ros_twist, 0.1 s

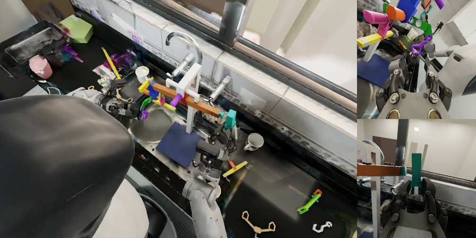R 470 -134 337, 86 19 46, 12 -98 18, 28. L 348 230 192, 29 -95 15, -71 -10 70, 41. Camera 149 -174 931, 35 28 -89, 62 -78 0

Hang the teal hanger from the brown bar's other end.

right_twist: {linear: {x: 0.008, y: 0.014, z: 0.000}, angular: {x: 0.00, y: 0.00, z: 0.00}}
right_gripper: {position: 0.000}
left_twist: {linear: {x: 0.000, y: 0.000, z: 0.000}, angular: {x: 0.00, y: 0.00, z: 0.00}}
left_gripper: {position: 0.042}
